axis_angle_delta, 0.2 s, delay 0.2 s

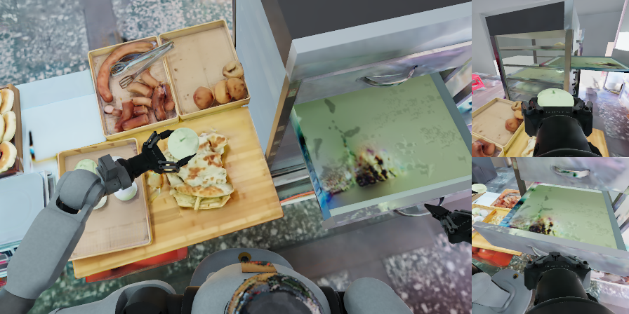R 227 -424 427, 59 30 -75, 46 -89 1, 0. L 418 181 374, 54 -79 -29, -83 -56 -1, 84. Camera 91 46 1241, 31 0 -95, -1 -100 0

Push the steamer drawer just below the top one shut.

right position: 3.1 1.0 -0.2; rotation: 0.33 0.46 0.82 0.4
left position: -1.1 4.9 -4.1; rotation: 0.33 0.40 0.85 3.7; gripper: 8.3
